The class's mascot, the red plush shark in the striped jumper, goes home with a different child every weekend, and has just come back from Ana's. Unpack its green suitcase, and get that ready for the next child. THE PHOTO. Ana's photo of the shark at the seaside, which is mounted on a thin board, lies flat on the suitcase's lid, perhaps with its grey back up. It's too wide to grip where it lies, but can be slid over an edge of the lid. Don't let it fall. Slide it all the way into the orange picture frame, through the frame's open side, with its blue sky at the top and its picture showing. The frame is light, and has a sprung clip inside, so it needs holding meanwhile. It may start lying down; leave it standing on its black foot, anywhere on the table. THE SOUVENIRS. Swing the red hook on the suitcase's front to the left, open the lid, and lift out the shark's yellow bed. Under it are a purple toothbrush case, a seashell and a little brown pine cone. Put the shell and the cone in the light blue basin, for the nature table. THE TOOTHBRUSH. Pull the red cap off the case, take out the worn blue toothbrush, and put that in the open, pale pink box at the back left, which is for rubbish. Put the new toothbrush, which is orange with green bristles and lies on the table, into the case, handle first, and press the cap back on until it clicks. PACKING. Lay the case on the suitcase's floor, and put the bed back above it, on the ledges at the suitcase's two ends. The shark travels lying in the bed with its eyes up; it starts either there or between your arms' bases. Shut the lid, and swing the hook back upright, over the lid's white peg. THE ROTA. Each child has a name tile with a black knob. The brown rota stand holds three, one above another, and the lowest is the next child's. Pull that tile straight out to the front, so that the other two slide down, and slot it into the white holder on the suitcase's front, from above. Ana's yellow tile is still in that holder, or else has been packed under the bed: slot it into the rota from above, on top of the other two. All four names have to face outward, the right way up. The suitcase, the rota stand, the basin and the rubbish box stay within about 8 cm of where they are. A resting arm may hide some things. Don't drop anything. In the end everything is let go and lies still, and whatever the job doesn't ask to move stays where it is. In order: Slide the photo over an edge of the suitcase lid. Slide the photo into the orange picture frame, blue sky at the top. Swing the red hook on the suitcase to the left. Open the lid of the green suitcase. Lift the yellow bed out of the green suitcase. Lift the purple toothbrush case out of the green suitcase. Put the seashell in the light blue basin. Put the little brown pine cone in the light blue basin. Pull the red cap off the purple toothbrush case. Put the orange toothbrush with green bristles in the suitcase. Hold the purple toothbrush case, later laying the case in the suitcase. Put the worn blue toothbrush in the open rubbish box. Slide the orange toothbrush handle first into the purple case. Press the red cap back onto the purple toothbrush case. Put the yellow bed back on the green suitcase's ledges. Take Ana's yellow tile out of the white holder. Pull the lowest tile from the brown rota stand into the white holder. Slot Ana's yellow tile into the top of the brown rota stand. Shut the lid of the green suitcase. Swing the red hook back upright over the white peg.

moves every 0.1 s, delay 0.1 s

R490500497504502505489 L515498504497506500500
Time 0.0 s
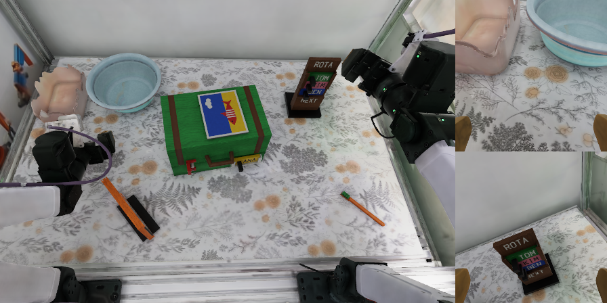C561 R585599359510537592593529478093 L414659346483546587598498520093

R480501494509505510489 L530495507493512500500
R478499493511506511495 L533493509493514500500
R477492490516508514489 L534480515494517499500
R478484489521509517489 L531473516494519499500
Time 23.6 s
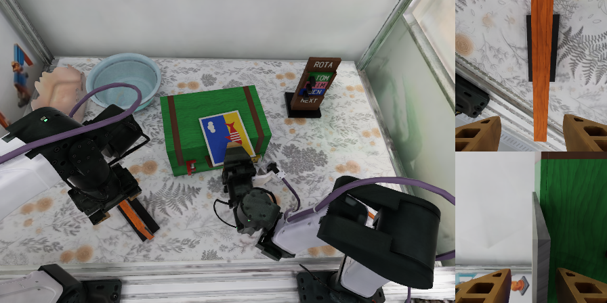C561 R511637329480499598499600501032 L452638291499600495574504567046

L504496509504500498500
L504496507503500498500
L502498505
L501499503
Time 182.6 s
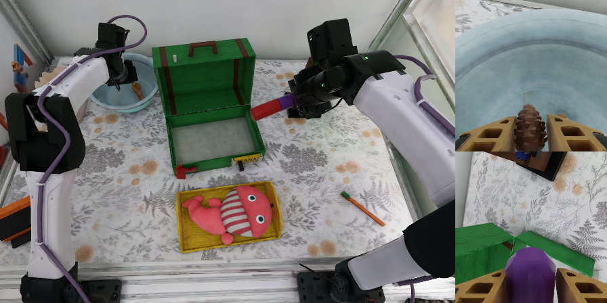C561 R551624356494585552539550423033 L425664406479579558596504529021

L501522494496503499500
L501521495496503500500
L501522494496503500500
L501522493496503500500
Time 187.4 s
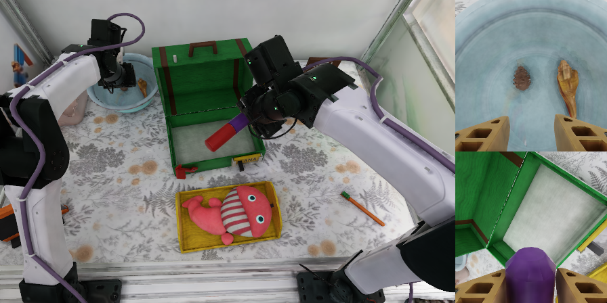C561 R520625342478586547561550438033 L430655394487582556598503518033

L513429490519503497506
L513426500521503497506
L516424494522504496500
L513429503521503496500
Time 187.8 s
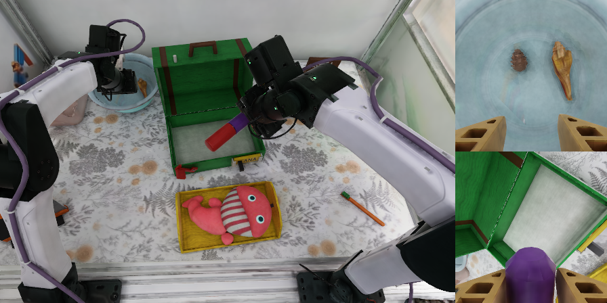C561 R520624342478585547561550438033 L432653387490582557599502515038

L515431493520504496500
L513433497520503496500
L516433487521504496500
L519428484523506495500
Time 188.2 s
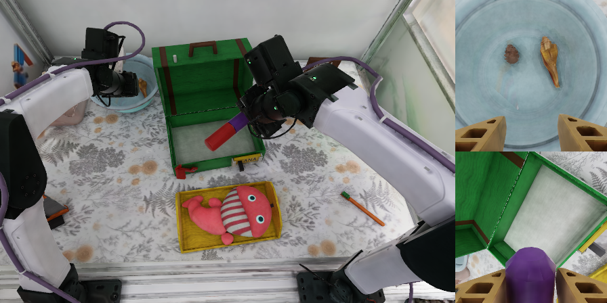C561 R520624342478585547561550438033 L435649381494580560599500510038

L522427478524507494500
L518429490523505495500
L513434501522503495500
L514438497522504495507
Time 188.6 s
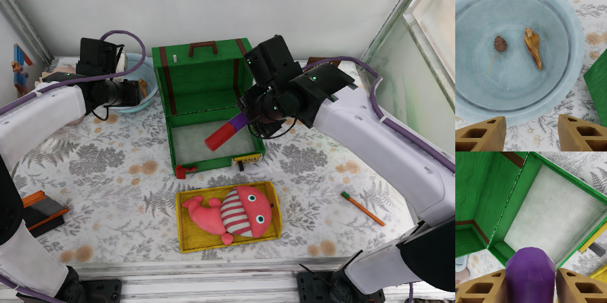C561 R520624342477585547561550438033 L440643372499576566600497504038

L517442483523506494507
L523437473524508493500
L520432485525506493500
L521431488527507492500
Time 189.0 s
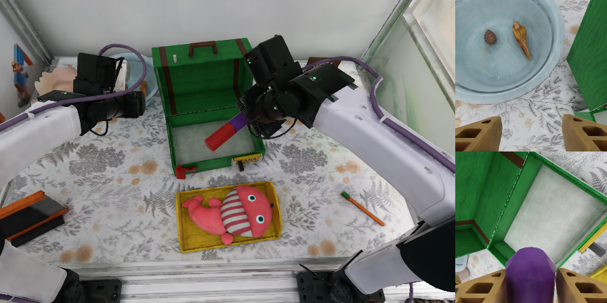C561 R520624342477585547561550438033 L445641363505572569600496497045

L523438485528507492500
L526444475527509492500
L523442484525507493500
L523438486527507491500
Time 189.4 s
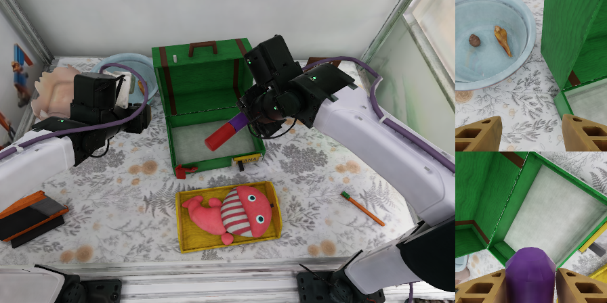C561 R520624342477585547561550438033 L451639353513565575599494488045

L524439484529508490500
L528445476529510490500
L530443475530511489505
L531441476531512488505
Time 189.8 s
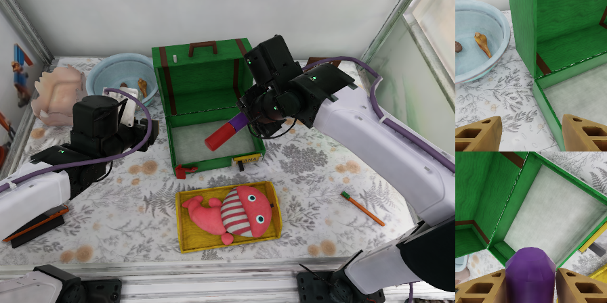C561 R520624342478585547561550438033 L458637344523555580597493477046

L529440479530511487500
L529440478530511486500
L530440476531512485500
L526441477529511485500
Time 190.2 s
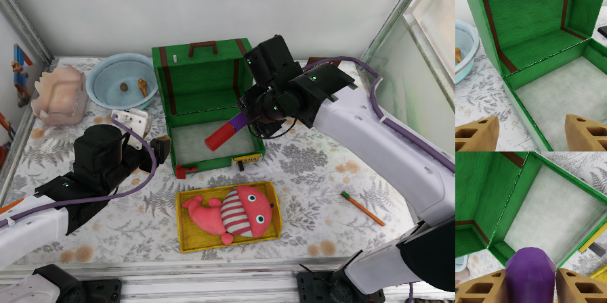C561 R520624342478585547561550438033 L467637334537543582592494462049

L527439476529512484500
L528436475530513483500
L525438478528512483500
L527435480527512482500
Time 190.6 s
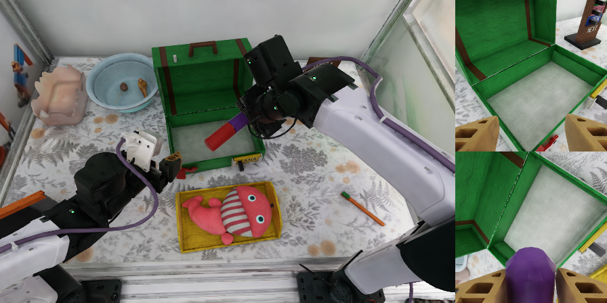C561 R520624342478585547561550438033 L476636325551530581585496448049

L527432483526511482500
L528433483525511482500
L519441488521508484500
L515453492517506486500
